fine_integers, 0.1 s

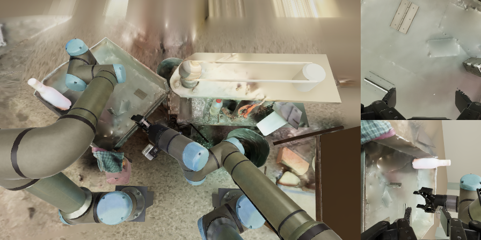R 319 182 792, 52 74 -43, 24 35 90, 46. L 587 426 591, 1 0 -100, -99 17 -1, 88. Camera 77 0 1461, 35 2 -94, 2 -100 -1
31894,18199,79188,7209,22977,14561,4566,58708,42634,59112,-20276,23978,-112,8760

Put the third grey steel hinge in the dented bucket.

31901,18189,79159,7192,22979,14564,4543,64466,42817,55533,-17201,26282,-115,8760
